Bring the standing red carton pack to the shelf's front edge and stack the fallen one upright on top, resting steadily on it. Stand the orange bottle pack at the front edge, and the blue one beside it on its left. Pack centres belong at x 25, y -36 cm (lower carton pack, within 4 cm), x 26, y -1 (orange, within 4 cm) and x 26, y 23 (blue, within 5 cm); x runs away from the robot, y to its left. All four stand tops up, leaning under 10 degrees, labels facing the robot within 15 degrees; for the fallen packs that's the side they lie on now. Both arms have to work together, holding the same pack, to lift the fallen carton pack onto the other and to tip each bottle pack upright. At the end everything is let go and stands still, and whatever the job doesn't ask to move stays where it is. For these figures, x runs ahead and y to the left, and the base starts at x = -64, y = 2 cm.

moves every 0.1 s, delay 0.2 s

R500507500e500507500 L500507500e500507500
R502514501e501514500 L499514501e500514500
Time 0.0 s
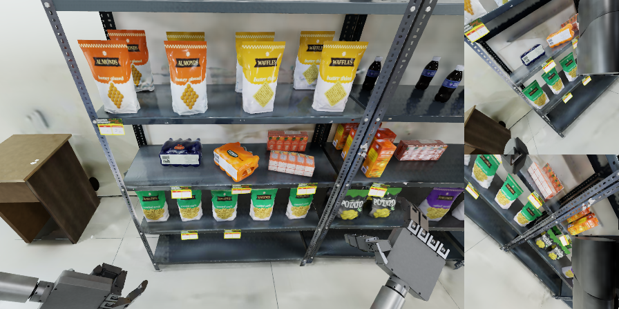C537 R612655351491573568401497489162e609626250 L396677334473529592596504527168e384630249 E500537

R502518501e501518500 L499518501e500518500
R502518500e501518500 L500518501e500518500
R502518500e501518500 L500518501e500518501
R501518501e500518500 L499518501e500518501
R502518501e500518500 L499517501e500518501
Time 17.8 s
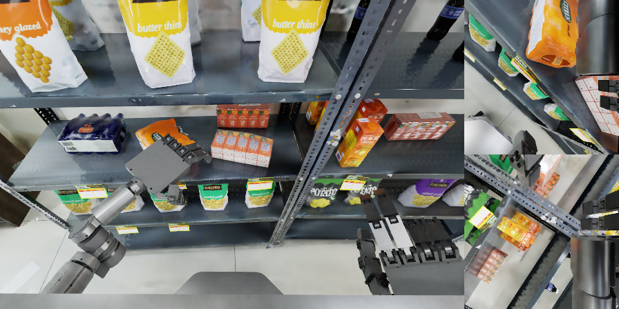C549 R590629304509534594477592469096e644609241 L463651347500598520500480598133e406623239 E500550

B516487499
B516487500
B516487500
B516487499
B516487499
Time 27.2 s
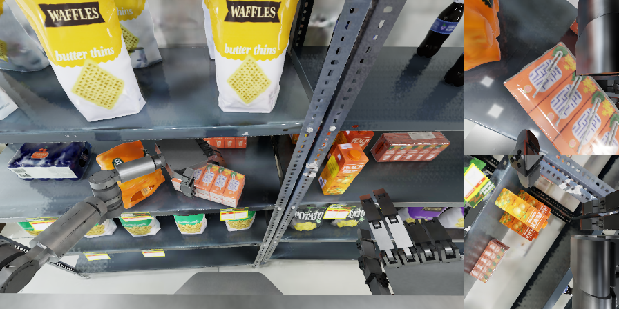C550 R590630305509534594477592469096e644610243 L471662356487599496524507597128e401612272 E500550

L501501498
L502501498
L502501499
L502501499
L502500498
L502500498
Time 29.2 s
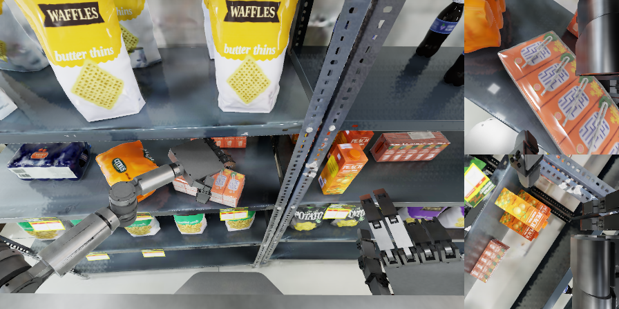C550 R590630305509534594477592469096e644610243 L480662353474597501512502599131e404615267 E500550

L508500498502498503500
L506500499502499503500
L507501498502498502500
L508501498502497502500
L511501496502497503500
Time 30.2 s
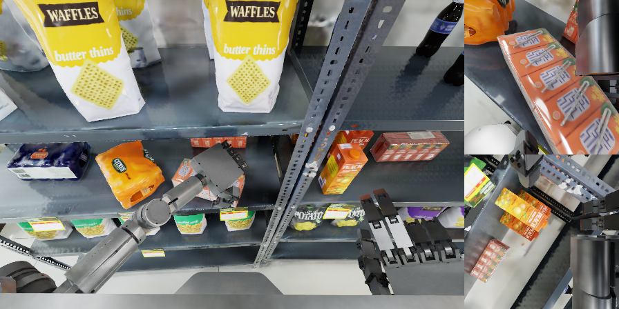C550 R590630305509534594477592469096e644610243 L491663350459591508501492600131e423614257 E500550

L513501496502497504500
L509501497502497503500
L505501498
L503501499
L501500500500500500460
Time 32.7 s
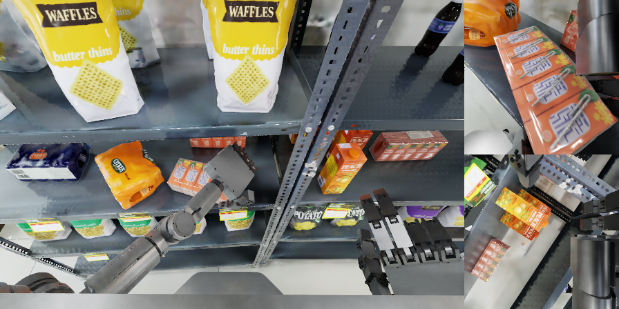C550 R590630305509533594477592469096e644610243 L496662350450586511495485599073e434610254 E500550

L501502498
L501502499
L501502499
L501502498
L501501498
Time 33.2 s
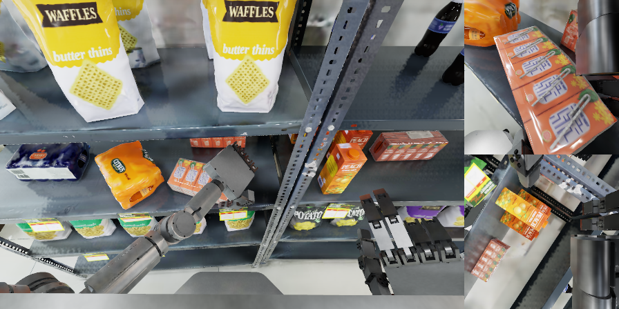C550 R590630305509533594477592469096e644610243 L496662350450586511495485599073e434610254 E500550

L501501499
L501502499
L502502498
L501501498
L501501499
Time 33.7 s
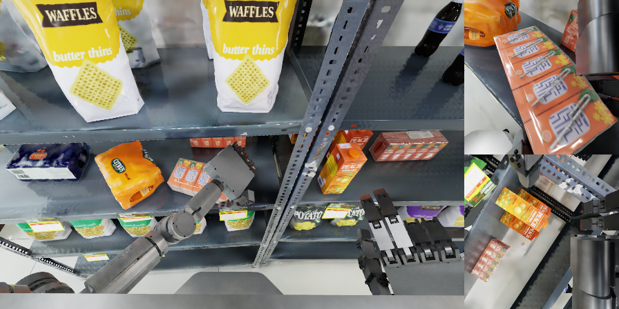C550 R590630305509533594477592469096e644610243 L496662350450586511495485599073e434610254 E500550

L501502499
L501502498
L501502498
L502501499
L501499495499502499490
L500498491499503498490
L499494487498503496490
L499490482497504495490
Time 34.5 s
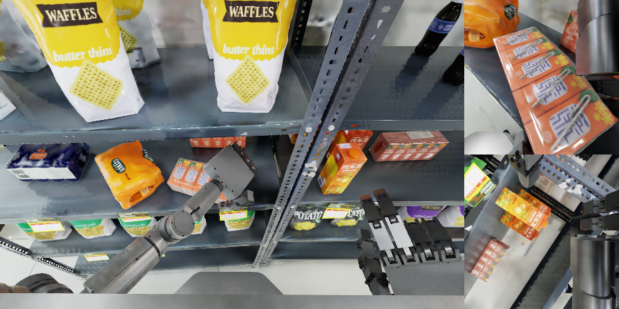C550 R590630305509533594477592469096e644610243 L496662350450586512496485599073e433610253 E500550

L498489479496505493480
L496485488497504492480
L495481488497504490480
L494481487496505489490
L493480488495505488490e480512498
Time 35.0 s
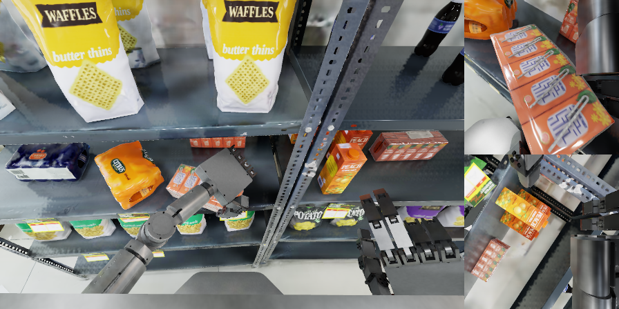C550 R590630305509533594477592469096e644610243 L496657340462592508504493600071e431615244 E500550

L492479488494504487490e476512503
L491477490494505488490
L491478490494505487490
L492480492494504487490
L491481492493504487490
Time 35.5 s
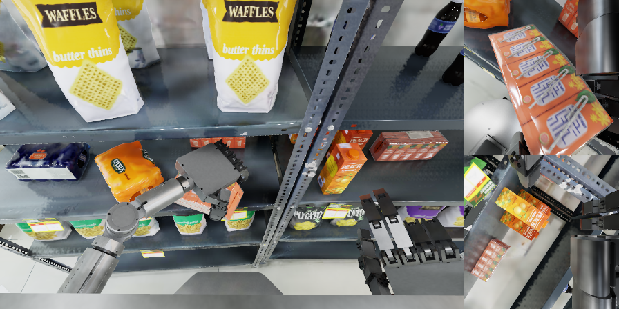C550 R590630305509533594477592469096e644610243 L493646333485599500512502599071e423619243 E500550

L491482493492504487490e483505508
L491483494492504487490e484505509
L493484491493505488490
L494485488492505488490
L500487481492506488490
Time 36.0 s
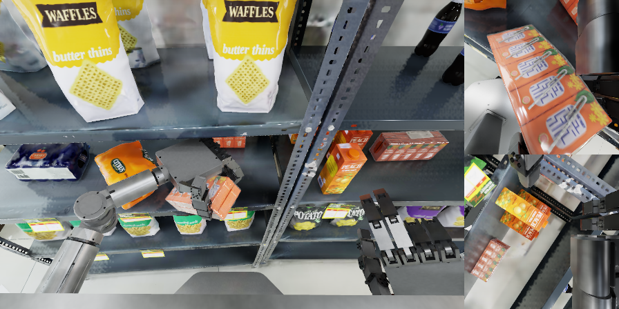C550 R590630305509533594477592469096e644610243 L489636329509599486521512597071e415622246 E500550

L506489475492507488490
L510489471492507489490
L512488469492507489490
L511486468492507489490
L510484469492507489490
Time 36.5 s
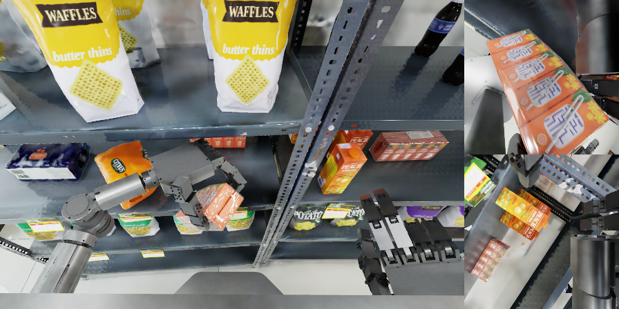C550 R590630305509533594477592469096e644610243 L491630317527591470535520591071e413623244 E500550

L510482470492507488490
L510481470492507488490
L510482470491507488490
L509484469491507488490e510499487
L508486473492506489490
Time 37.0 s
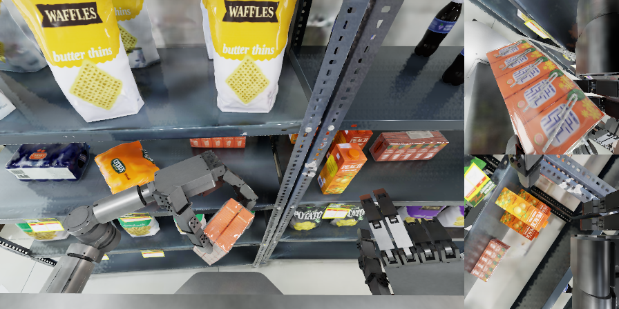C550 R590630305509533594477592469096e644610243 L496621301541578453551524583071e415623238 E500550

L508487476492506490490
L507490481494505493490
L505492485495504494490
L502495492497502496490
L501498497
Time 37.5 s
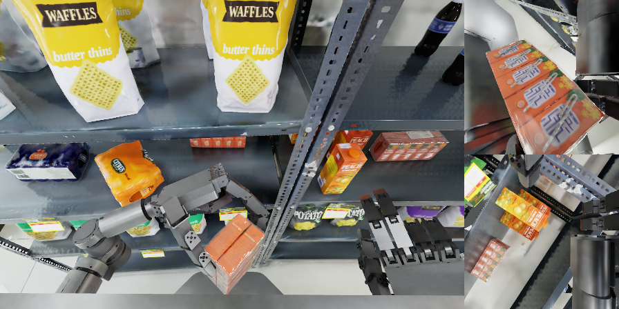C550 R590630305509533594477592469096e644610243 L501615289547564439562525574071e418622233 E500550

hold
hold
L500498499
L500498499
hold
hold
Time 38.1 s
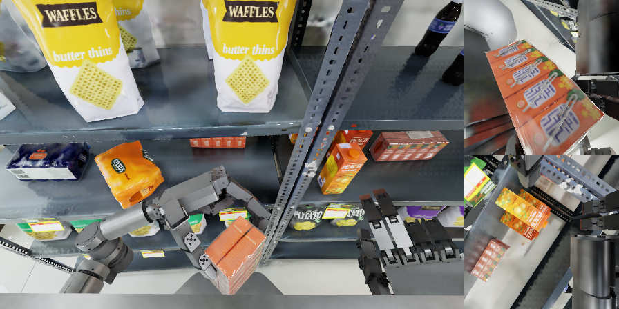C550 R590630305509533594477592469096e644610243 L501615288548562438564525573071e419622232 E498550

hold
E400500
E400500
E442500
E486500
hold
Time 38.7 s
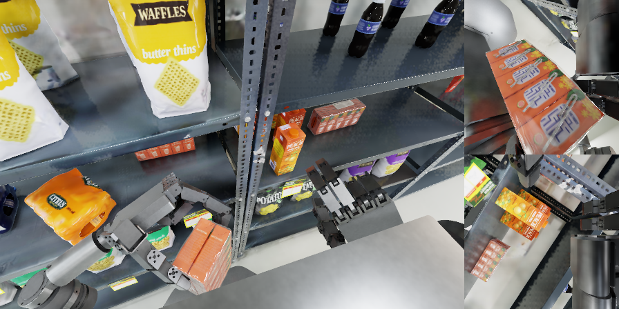C550 R567634330481533592487592464096e637613286 L488618288564562454540525588071e425625211 E482550

hold
B499504504
B500509507
B501514510
B501518512
B502519513
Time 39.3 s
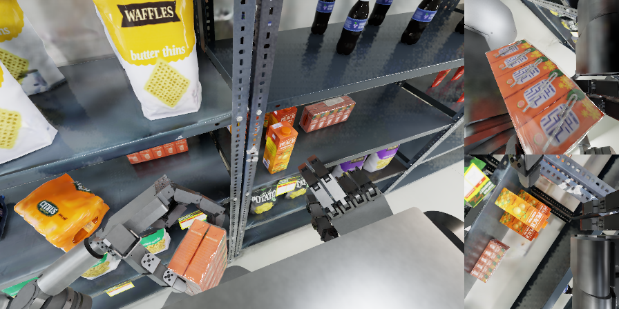C550 R562634333477533591489592463096e634613292 L485618287566562457536525590071e426625207 E480550

B503520514
B504520514
B504520514
B504520514
B504520514
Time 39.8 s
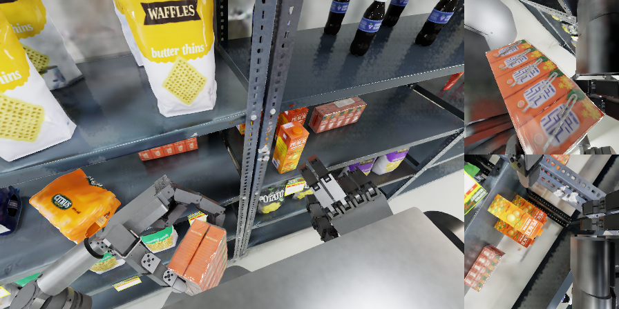C549 R559630333477533591489592463096e631609293 L481614288566562457536525590070e423621208 E480550

B504520514
B504520514
B504520514
B504520514
B504520514
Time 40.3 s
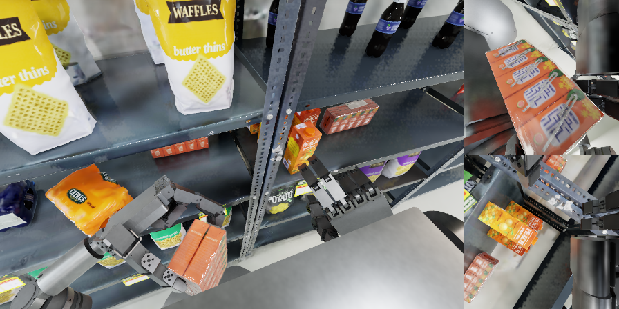C550 R559631331477533591489592463096e631611291 L481615286566562457535525590070e423623205 E480550

B504520514
B504520514
B504520514
B504520513
B505520514
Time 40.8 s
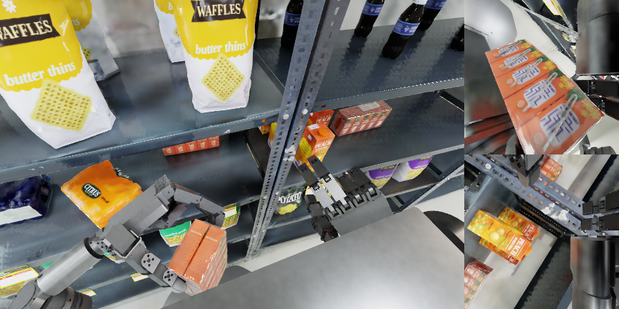C549 R562631331476533591489592463096e634611291 L484616285566562458535525590070e426623205 E480550

B505520514
B505520514
B504520514
B504520514
B504520514
